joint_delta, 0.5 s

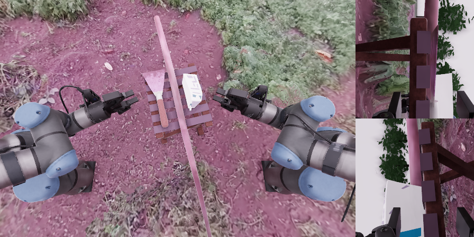R joints -34 -78 -147 -135 260 -89, 322 -152 218, 41 91 0, -3 1 -100, 53. L joints 33 -108 150 -42 -264 88, 316 177 217, 45 -89 -1, 3 1 100, 54. Camera 74 3 750, 27 0 -96, 0 -100 0

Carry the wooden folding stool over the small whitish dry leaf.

R519502495503530478499 L470491508500459514499
